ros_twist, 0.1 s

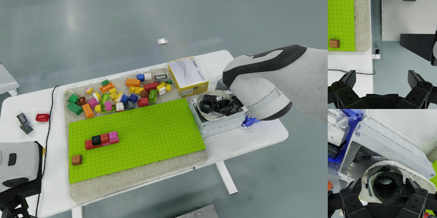R 533 -370 154, 38 17 -91, -53 85 -6, 72. L 325 254 303, -3 -1 -100, -100 -2 3, 85. Camera 150 0 809, 54 -15 -82, -27 -96 0

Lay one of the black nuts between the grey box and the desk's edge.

right_twist: {linear: {x: 0.004, y: 0.000, z: 0.002}, angular: {x: 0.00, y: 0.00, z: 0.00}}
right_gripper: {position: 0.032}
left_twist: {linear: {x: 0.000, y: 0.000, z: 0.000}, angular: {x: 0.00, y: 0.00, z: 0.00}}
left_gripper: {position: 0.085}
